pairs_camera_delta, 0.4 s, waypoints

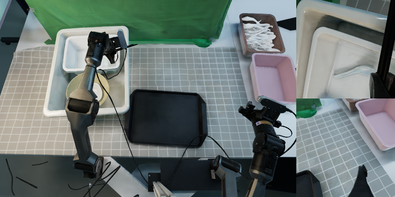R 429 34 711, 33 -46 83, 91 38 -15, 53. L -178 -236 891, 3 -8 100, 29 96 7, 10. Camera 943, 1 -38 -93

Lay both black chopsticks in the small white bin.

R: position x=+0 y=+0 z=+0 grip=+1 | L: position x=-124 y=-32 z=+82 rotation rx=-0.1 ry=-3.9 rz=-21.5 grip=-10
